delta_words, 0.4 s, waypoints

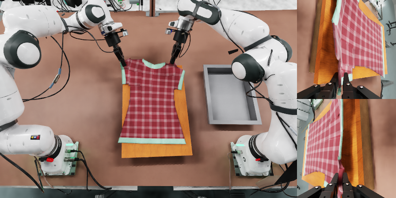R 131 895 565, -29 62 -73, -4 76 65, 11. L -149 883 543, 38 61 -69, 3 -76 -65, 13. Camera 1038, -1 94 35, 100 1 0

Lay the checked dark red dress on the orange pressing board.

R left 10 up 4 near 4 tipnear 1 cw 1 close 11 L right 10 down 9 near 10 tipnear 1 cw 1 tipleft 1 close 13
